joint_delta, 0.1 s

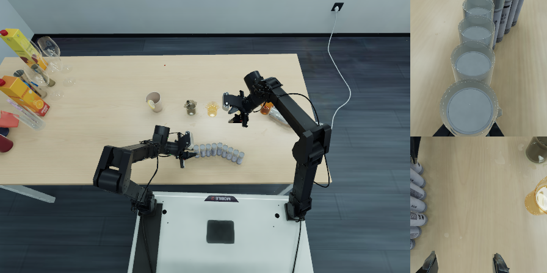R joints 24 112 105 -66 -31 -61, 359 -40 159, -2 57 -82, 100 1 -2, 46. L joints -13 84 29 -3 53 52, 241 110 49, 13 -86 -50, -99 -17 3, 23. Camera -159 45 957, 47 3 -88, 3 -100 -1

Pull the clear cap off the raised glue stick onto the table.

R507503499507504514499 L537462559368514550477
